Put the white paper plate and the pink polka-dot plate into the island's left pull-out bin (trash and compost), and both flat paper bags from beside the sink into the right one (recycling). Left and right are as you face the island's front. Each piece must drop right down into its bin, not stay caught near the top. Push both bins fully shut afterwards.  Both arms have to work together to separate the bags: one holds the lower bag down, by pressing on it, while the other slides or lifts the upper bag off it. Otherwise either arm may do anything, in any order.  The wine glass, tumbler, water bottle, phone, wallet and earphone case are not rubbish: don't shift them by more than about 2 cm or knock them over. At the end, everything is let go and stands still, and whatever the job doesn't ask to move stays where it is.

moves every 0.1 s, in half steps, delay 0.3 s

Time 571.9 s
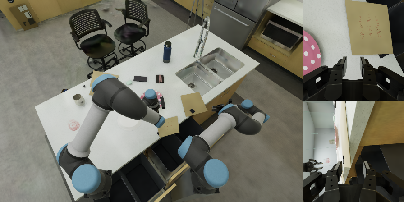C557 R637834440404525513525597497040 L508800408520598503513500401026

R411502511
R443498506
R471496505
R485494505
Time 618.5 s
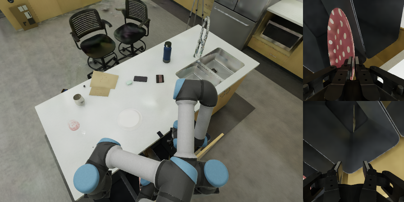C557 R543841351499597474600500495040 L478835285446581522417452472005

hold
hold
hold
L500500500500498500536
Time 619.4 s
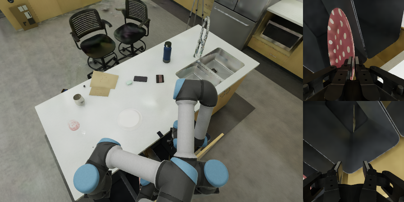C557 R543841351499597474600500495040 L478835285446581522417452472011

hold
hold
hold
hold
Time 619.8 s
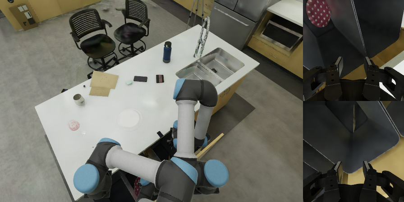C557 R543841351499597474600500495040 L478835285446581522417452472040

hold
hold
hold
hold
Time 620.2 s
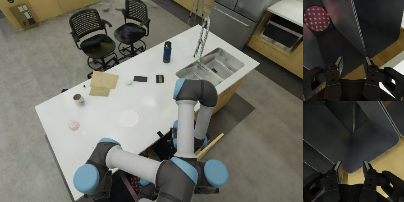C557 R543841351499597474600500495040 L478835285446581522417452472040

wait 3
L503494514
L509480549496500495500
L513460600493502488500
L508436659490504482500
L492414708491506477500
L467398739495506475500
L464418692499504480500
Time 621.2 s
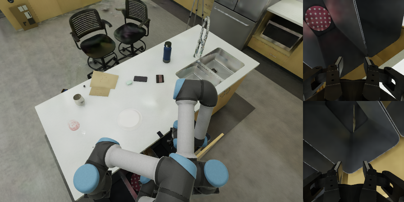C557 R543841351499597474600500495040 L479833290447582521416453473040

L443416688502504482500
L431422666504502486500
L436434637505502489500
L448450597504502493500
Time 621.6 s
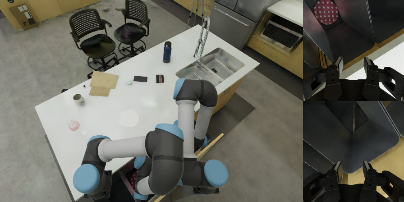C557 R543841351499597474600500495040 L478823315456588519411460476040

L465468561
L479482532
L489490517
L494494508
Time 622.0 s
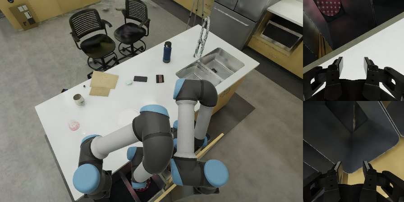C557 R543841351499597474600500495040 L471815331460589521409465476040

L495496504
L496498502
hold
hold
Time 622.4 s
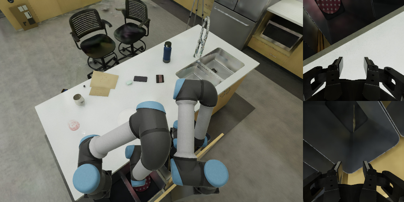C557 R543841351499597474600500495040 L469814334461589522409466476040

hold
hold
hold
L505504503
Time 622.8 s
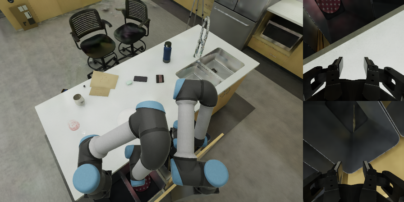C557 R543841351499597474600500495040 L469814334461589522409466477040

L512510515496498499500
L526522534491494496500
L539534561483492493500
L550544595478488490500
L555550635474488485500
L554552677472486481500
L541548721470486476500
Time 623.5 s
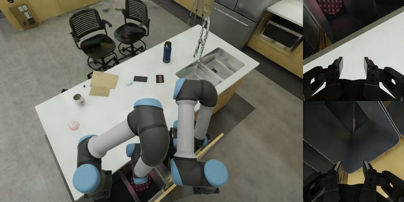C557 R543841351499597474600500495040 L471815338462591518409467476040

L516540762474486471500
L502528715480488475500
L472516738484490473500
L437506758488490471500
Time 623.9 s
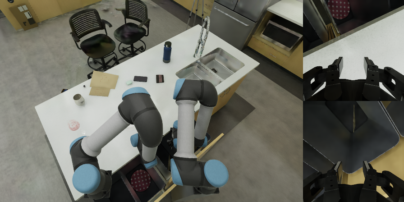C557 R543841351499597474600500495040 L478821357468595506408471474040

L440502707491492477500
L407494731495492475500
L375486741498494474500
L392488692499494480500
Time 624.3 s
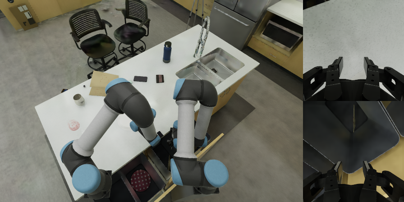C557 R543841351499597474600500495040 L477823386479598498406479472040

L365480701502496479500
L347474692504496479500
L334470686506496480500
L338472662507496483500
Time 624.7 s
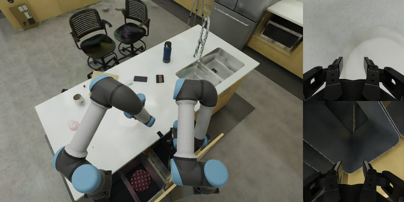C557 R543841351499597474600500495040 L465822413489599496405489469040

L368478624506496487500
L409486579503498492500
L444494545
L471500522
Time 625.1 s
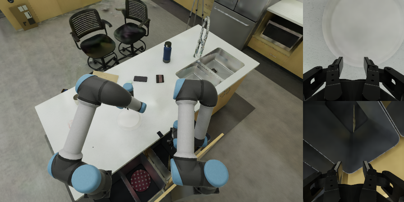C557 R543841351499597474600500495040 L447818435498600498405497468040

L487504508
L493504503
L498506499
L501504498
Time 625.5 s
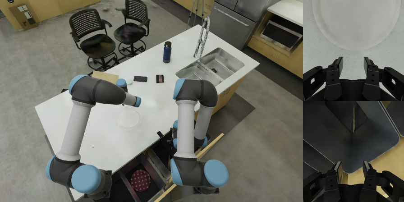C557 R543841351499597474600500495040 L439816442500600500406500467040

L501504498
hold
hold
hold
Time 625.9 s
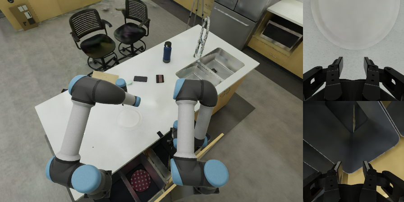C557 R543841351499597474600500495040 L438817443500600499406500467040

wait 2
R511496502 L501510498
R521492504501502503500 L499522497
R530488505502502504500 L498534496
R538484508504504505500 L497542498
R541482510504504505500 L497546498500498500500
R541482510504504505500 L497548498
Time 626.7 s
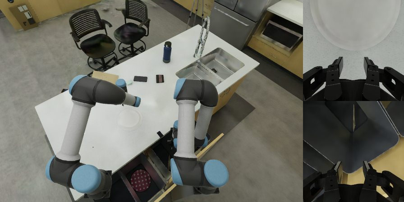C557 R544841351498596474600500495040 L438818442500600499406500467040

R543482511504504505500 L496548499
R541482510504504505500 L494548498
R543480511504504505500 L494544498
R543480511504506505500 L496542499503498499500
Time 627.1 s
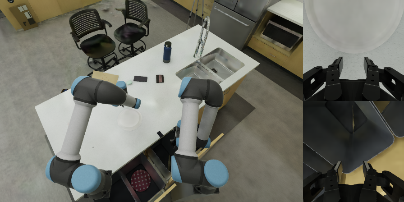C557 R548840352496597475600502493040 L438823442500600499406500467040

R546480511504506505500 L496540499
R541482510504506505500 L494534501
R541482510504504505500 L496530502
R541482510504504505500 L496526502
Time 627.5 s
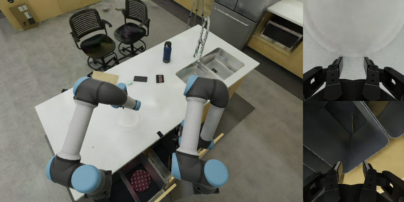C557 R554838353494597476600504492040 L437829441500600499406500466040

R538482511504504505500 L496522502
R538482511504504505500 L501516491
R541482510504504505500 L506510480
R541482510504504505500 L510506471
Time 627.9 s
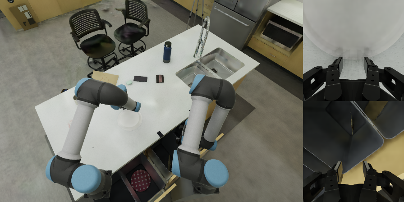C557 R559836354491597477599507490040 L437833441500600499406500466040

R542482509504504505500 L512504460
R542482509504506505500 L514502454
R542482509504506505500 L516502451
R542482509504506505500 L515500448
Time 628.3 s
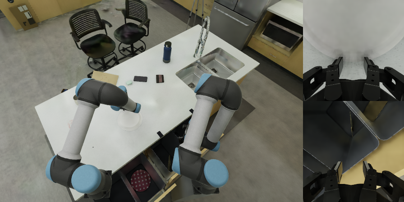C557 R563834355489597479599509488040 L438834440501600500406501466040

R541482510504504505500 L517500449
R542482509504504505500 L517498449
R543482507504504505500 L518498452
R543484507504506505500 L518496452
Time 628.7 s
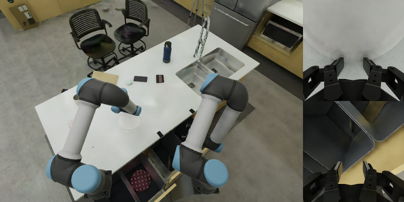C557 R568832356486597481598511486040 L440835434500600500406500466040

R544484505504506505500 L518496452
R544484505504506505500 L518496452
R544484505504506505500 L518496452
R543484504504506505500 L518496452
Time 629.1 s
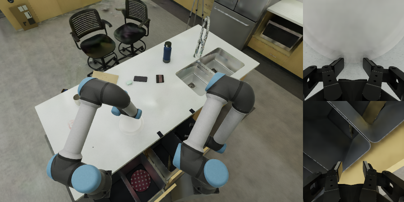C557 R574830357484597482598513484040 L442835428500600500406500466040

R543486504504506508500 L519494453
R544488503504506508500 L518494454
R543490500504506508500 L518494454
R544490498504508508500 L518494454
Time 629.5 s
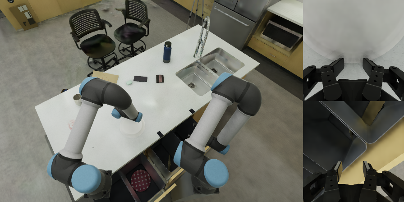C557 R579829357482597484597515482040 L444835423500600500406500466040

R545490496504508508500 L516496453
R545492496506508506500 L518496452
R545492496506508506500 L518496452
R545492496506508506500 L519496453
